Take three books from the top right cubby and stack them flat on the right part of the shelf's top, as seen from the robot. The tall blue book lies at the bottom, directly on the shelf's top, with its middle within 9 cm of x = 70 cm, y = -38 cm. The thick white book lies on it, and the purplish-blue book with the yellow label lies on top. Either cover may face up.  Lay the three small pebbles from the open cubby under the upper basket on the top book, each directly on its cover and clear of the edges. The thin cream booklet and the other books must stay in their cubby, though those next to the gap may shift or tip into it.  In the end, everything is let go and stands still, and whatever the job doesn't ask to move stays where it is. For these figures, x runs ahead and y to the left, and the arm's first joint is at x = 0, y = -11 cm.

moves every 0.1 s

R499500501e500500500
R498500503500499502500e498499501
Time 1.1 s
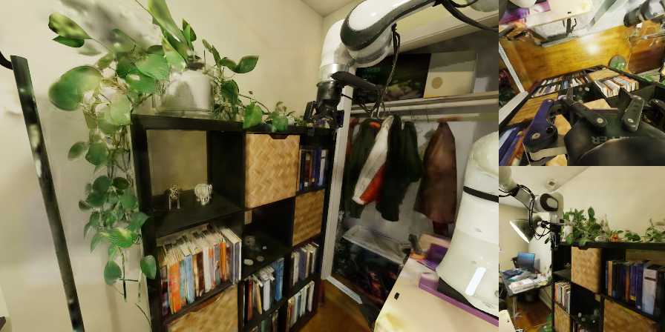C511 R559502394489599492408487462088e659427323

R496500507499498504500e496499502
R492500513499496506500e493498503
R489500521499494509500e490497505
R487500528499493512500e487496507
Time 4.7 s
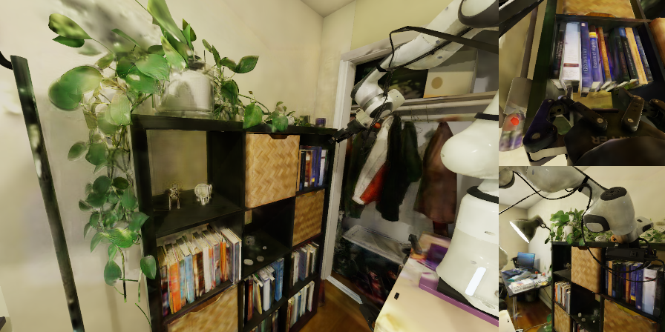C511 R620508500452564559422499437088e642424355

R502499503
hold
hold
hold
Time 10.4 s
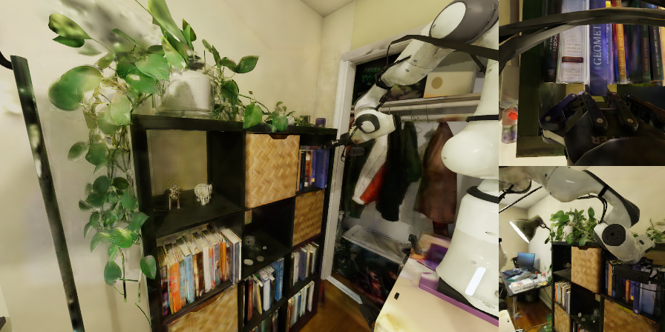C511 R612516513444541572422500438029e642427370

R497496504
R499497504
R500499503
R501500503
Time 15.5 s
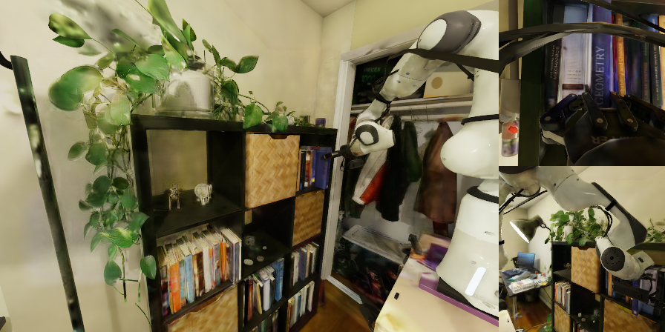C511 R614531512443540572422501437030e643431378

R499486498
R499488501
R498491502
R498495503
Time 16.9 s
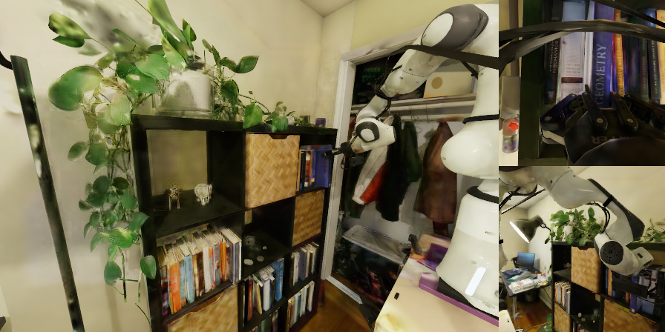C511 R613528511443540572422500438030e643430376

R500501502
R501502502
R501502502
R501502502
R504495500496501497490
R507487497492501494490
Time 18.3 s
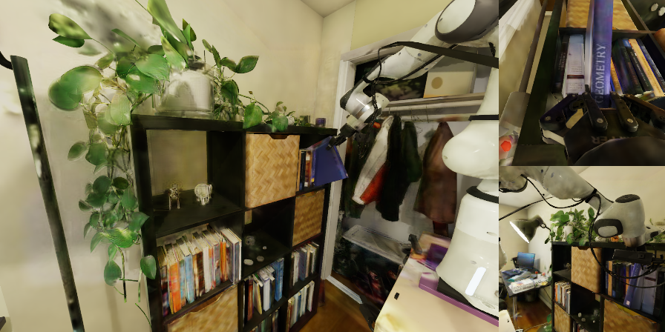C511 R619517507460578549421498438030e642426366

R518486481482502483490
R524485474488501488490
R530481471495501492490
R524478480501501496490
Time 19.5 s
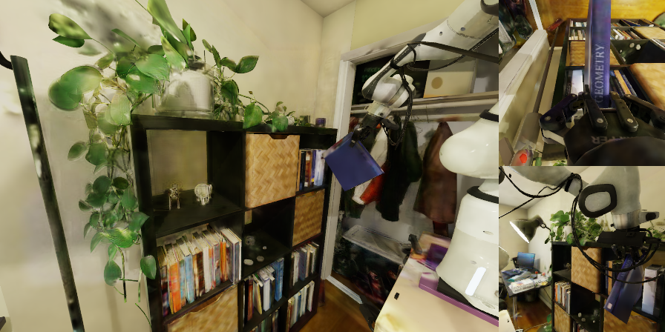C511 R639510481469589535419495442030e644423343

R521445474501511506490
R520430476499516509490
R519418478498520511490
R518411482498522512490
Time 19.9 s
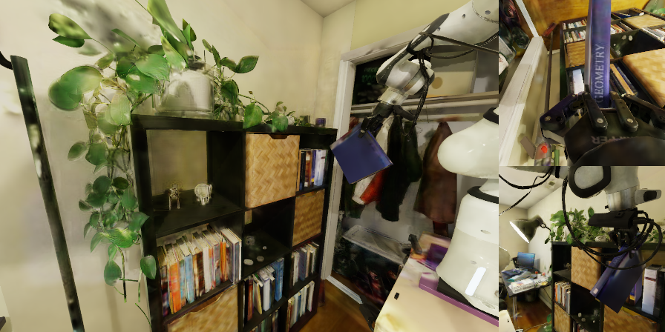C511 R644496473465587535412483456030e643424333

R513431490500516508490
R513433491499516508490
R511432496498516511490
R510423500498517515490
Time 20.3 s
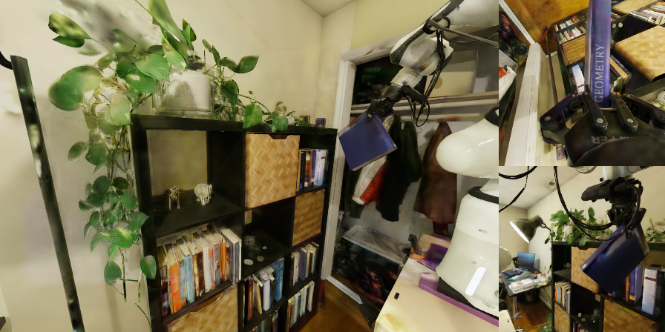C511 R648479468462585536408471472030e642425327

R507412507499517519490
R503429511502512515490
R499426515502511517490
R497424518501512520490
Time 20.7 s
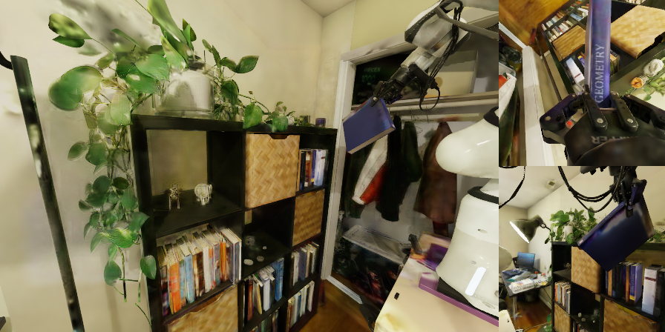C511 R649460467454579540411456485030e643425327

R496416521501513524490
R499432521502510518490
R499432523502511518490
R497431525501512520490
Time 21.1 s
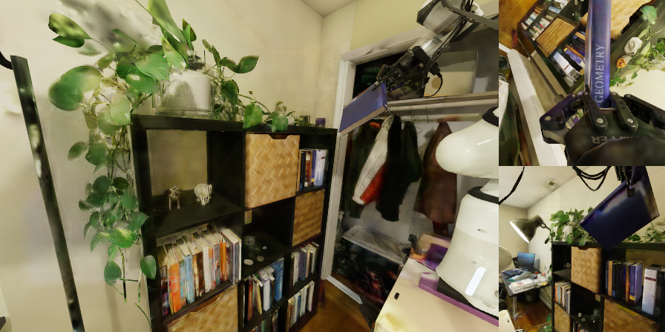C511 R648443469445571544420441495030e644424330

R489435533501512522490
R484439540501511522490
R479456548502509517490
R474471553502507513490
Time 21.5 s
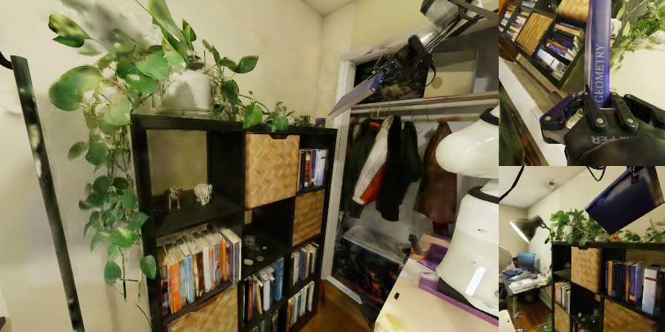C511 R644431475438562548431428503030e645424335

R470484556503505510490
R468490559504506509490
R469493560505506508490
R470493559505506508490
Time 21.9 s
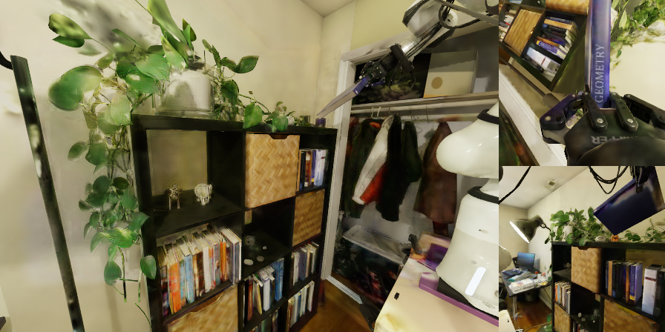C511 R635434487436559549434425506030e645423342

R471492557505506508490
R471491557505506509490
R479487545505506508490
R481486543505506507490
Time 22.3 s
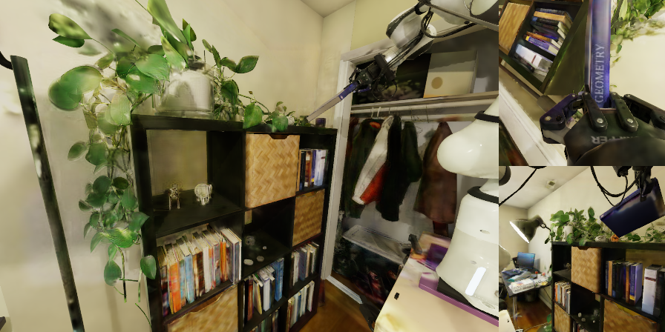C511 R628438498435557550437422507030e645423349

R483485540505506507490
R483484539505506507490
R486483533505505507490
R487483531505505506490
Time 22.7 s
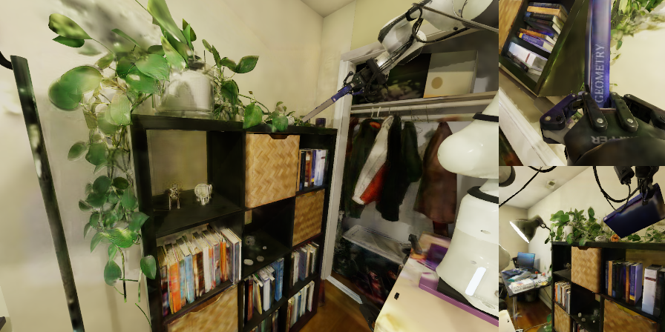C511 R624439503434556550439421508030e645424353

R489483530505505506490
R490482529506505506490
R490481528506505506490
R491482526505505506490
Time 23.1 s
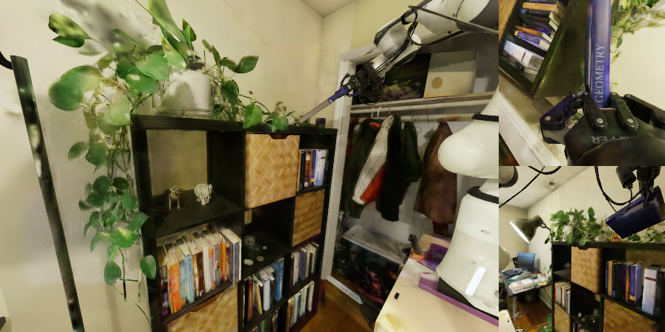C511 R621441507434555551440420508030e645424356

R491482525505505506490
R491482525505505506490
R491481525505505506490
R493481523505504505490
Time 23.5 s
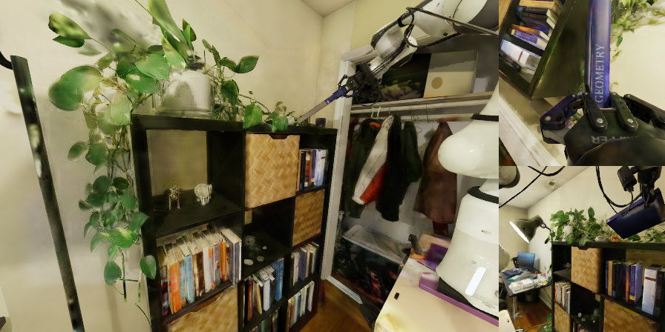C511 R620441509434554551441420508030e645424358

R494480520505504505490
R496479518505504505490
R497479517505505505490
R497479516505505505490
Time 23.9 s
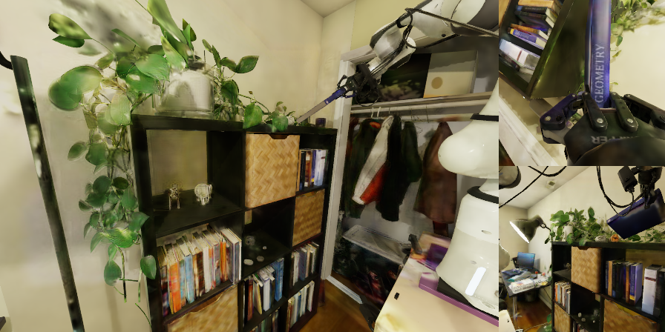C511 R619441510434554552441420508030e645424359

R497479516505505505490
R497482514504504504490
R498488510503502503490
R500495506
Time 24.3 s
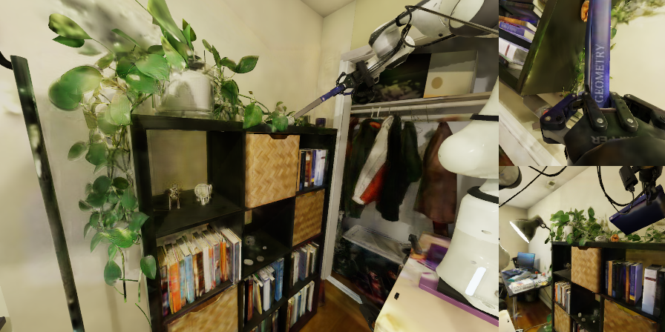C511 R618436514433549556444417507030e645425360

R502500503
R502502501
R502502499
R502500498
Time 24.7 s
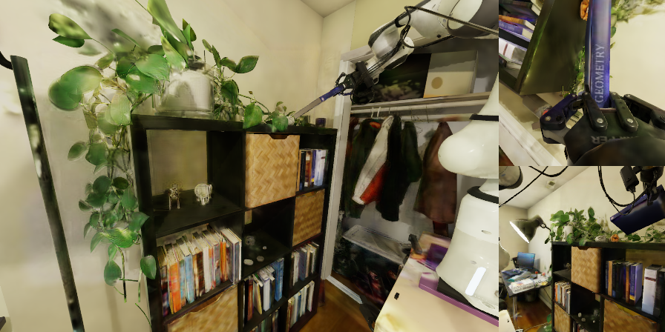C511 R618436515433549556445417507030e645425360

R501500498
R501500498
R500500498
R500500498
R499500498
R499500498
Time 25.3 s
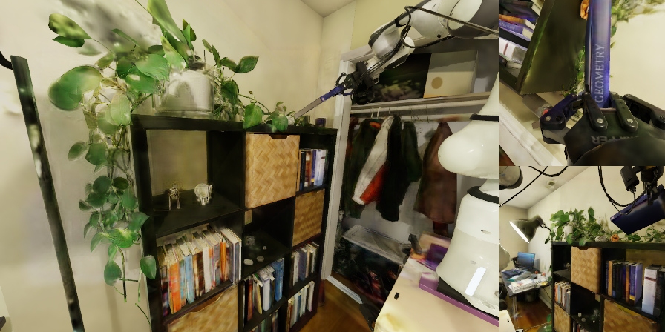C511 R619436515433549556445417507030e645425361

R496512504500495502490
R492523511501491505490
R496536511500491508490
R503546509500493510490
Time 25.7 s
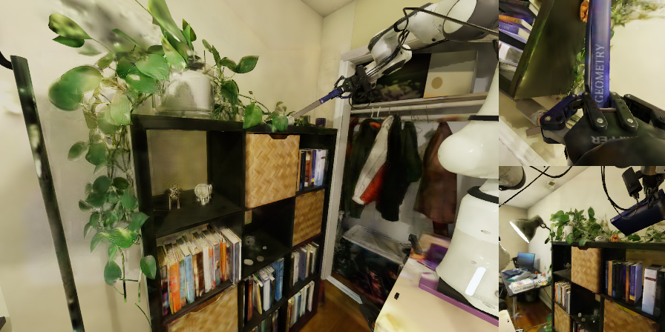C511 R617441517428544553449414502030e646426364

R510551505499496511490
R513550498499497512490
R514547493499497515490
R513544489500497518490
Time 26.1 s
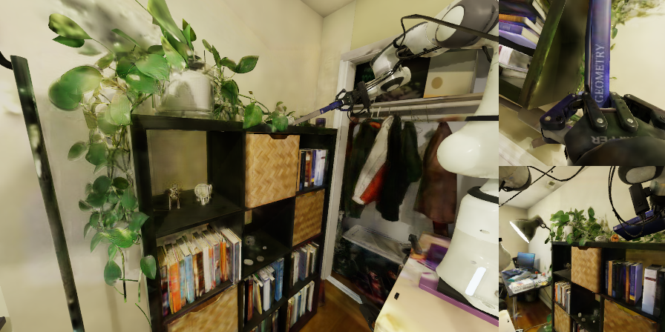C511 R621456520423535553459409501030e647427368

R512543488500497520490
R512543488500497521490
R506530488499497516490
R503528488500497515490
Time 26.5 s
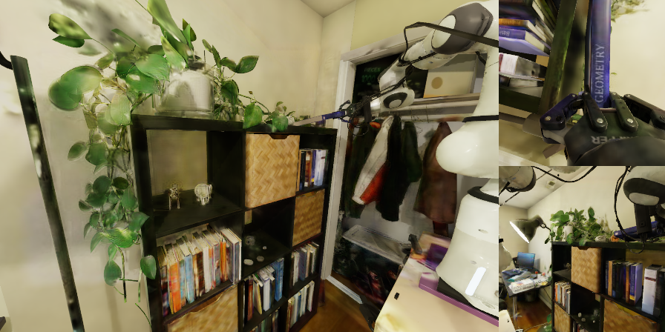C511 R626467521418521553476403501030e649428372

R500525488500497514490
R499526487500497514490
R498520487499496511490
R497518486499496510490
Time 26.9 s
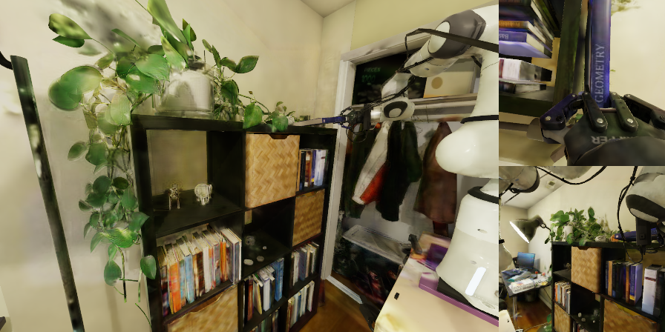C511 R627474521417511554487401500030e651430375

R496516486500496508490
R496515486500496508490
R496515486500496508490
R496514486500496508490
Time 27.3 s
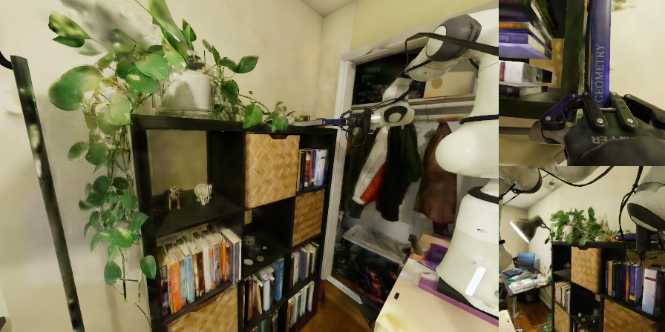C511 R628477521416507554492400500029e652431377

R496514486500496508490
R496513486499496507490
R496512486499496507490
R496509486499496505521
